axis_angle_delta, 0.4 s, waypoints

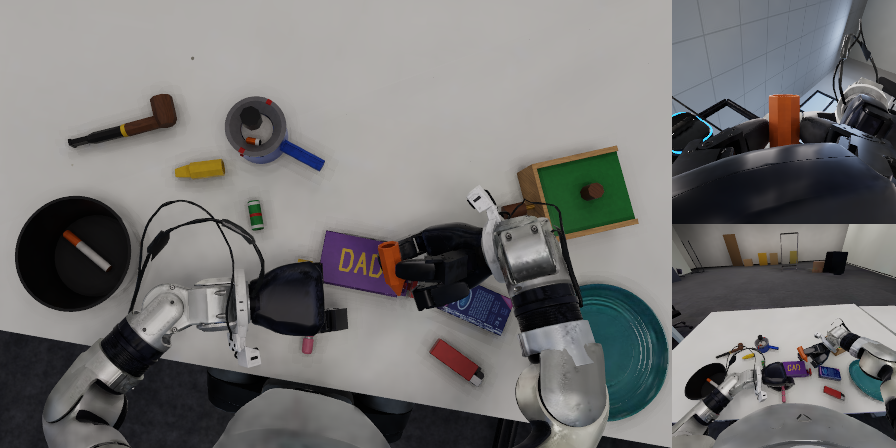R 261 -39 140, -37 77 53, 6 59 -81, 21, tips -19 67 118, -20 103 119, -53 46 56. L 182 42 13, -10 -20 -97, 7 -98 20, 13, tips 6 74 121, 12 103 120, 51 52 62. Camera 234 20 751, 10 2 -99, 22 -98 0

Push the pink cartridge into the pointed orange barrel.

right position: 0.0 0.0 0.0; rotation: 0.51 0.85 0.10 0.2; gripper: 0.0; index: 0.0 0.0 0.0
left position: 4.9 -1.5 15.3; rotation: -0.38 -0.79 0.48 4.6; gripper: 0.0
